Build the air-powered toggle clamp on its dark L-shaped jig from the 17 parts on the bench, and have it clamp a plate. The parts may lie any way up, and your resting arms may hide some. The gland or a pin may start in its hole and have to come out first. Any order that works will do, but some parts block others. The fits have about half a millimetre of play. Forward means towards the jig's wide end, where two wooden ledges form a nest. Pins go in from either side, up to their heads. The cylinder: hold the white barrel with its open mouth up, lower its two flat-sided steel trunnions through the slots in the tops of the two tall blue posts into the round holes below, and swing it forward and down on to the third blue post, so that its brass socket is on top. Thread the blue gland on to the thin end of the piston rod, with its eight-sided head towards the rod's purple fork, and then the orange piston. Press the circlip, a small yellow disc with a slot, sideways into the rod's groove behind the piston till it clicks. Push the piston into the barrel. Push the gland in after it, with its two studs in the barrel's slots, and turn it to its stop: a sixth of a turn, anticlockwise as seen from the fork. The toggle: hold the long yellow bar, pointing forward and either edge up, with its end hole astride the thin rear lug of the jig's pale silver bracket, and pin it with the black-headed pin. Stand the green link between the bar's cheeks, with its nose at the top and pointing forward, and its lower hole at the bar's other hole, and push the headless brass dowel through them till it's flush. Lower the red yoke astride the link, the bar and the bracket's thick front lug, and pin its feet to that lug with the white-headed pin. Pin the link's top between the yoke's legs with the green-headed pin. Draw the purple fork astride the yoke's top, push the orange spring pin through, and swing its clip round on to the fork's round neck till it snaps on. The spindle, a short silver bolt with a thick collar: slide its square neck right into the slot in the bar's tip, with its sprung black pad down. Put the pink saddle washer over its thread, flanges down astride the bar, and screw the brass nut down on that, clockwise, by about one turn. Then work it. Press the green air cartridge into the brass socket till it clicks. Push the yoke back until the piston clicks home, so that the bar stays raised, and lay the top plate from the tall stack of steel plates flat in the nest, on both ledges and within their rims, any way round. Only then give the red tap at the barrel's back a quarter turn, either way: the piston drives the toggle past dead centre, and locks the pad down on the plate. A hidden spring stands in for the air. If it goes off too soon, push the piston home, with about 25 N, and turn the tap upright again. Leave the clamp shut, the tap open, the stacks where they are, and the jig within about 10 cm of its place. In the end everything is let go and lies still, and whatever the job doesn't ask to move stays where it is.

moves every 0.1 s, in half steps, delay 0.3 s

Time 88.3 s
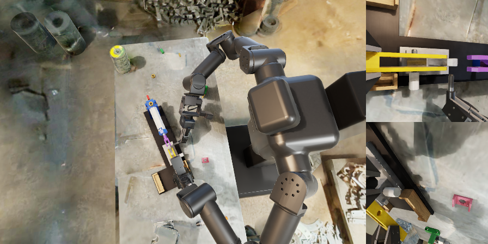C573 R501785314480561424529429435016e560732419 L496783277481588543591500541026e559716197

hold
L496502511
L493502519
L492502521
L493502519
L495500513
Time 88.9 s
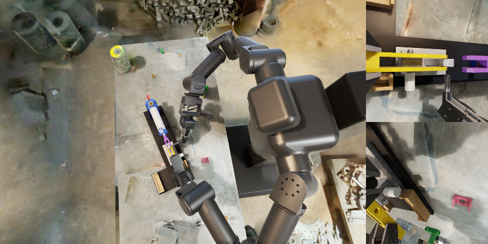C573 R501785314480561424529429435016e560732419 L496783278480588543591500541026e558717198

L498500506
hold
hold
hold
R494498498501500498490
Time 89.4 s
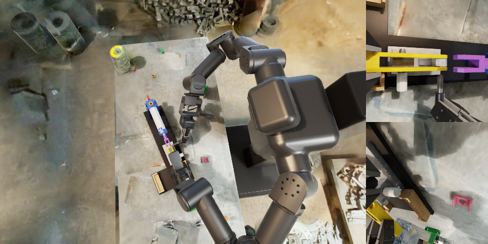C573 R501785314480561424529429435016e560732419 L494783282480588543591500541026e556719200

R488498493501498496490
R479498492
R478498491
R487500495
R494498498
R500500500
hold
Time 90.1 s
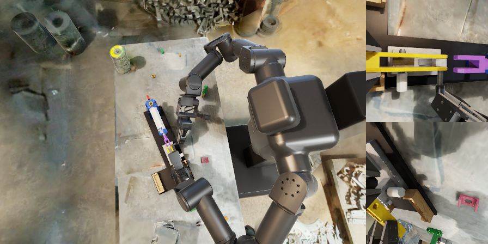C573 R498785312481562424529430435016e557733417 L494783282481588543591500541026e556719200

hold
R495500496
R489500494500502500490
R491500495
R495500496
R494498498
R494498498
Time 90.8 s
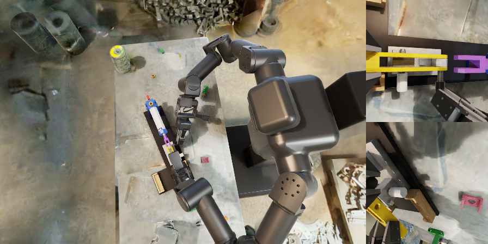C573 R497785312481562424529430435016e556734416 L494783282481588543591500541026e556719200

R494498500
R496498500
R496498500
R494498500
R494498500
R496498500
R496498500
R494498500
R494498500
R487498495 L500500500500500500509
R479498492
R474496490
R478496491
R479496494
R477496493
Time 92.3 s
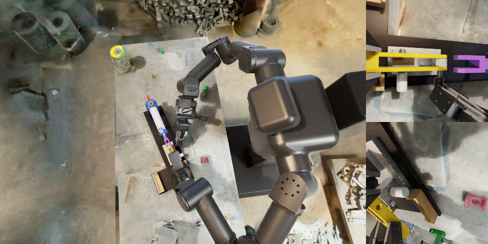C573 R495785310481562424528430435016e554734414 L494783282481588543591500541026e556719200

R479496494
R500500500500500500490
R500500500
hold
hold
